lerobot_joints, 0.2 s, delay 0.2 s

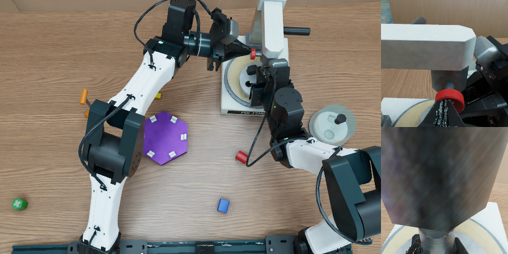R joints 15 99 35 50 8 2, 447 -165 137, 97 9 -25, 10 -100 1, 18. L joints -22 132 108 -6 70 28, 461 -105 217, -7 -98 -17, -100 7 0, 0. Camera 26 45 903, 33 -1 -94, -3 -100 1
{"right_j1.pos": 15.1, "right_j2.pos": 99.3, "right_j3.pos": 34.8, "right_j4.pos": 49.9, "right_j5.pos": 8.3, "right_j6.pos": 1.6, "right_grip.pos": 21, "left_j1.pos": -21.7, "left_j2.pos": 132.2, "left_j3.pos": 108.3, "left_j4.pos": -5.7, "left_j5.pos": 69.7, "left_j6.pos": 27.8, "left_grip.pos": 0}

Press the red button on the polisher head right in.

{"right_j1.pos": 15.3, "right_j2.pos": 99.3, "right_j3.pos": 34.5, "right_j4.pos": 50.9, "right_j5.pos": 7.9, "right_j6.pos": 1.6, "right_grip.pos": 0, "left_j1.pos": -23.9, "left_j2.pos": 132.3, "left_j3.pos": 108.2, "left_j4.pos": -6.0, "left_j5.pos": 70.0, "left_j6.pos": 28.2, "left_grip.pos": 0}
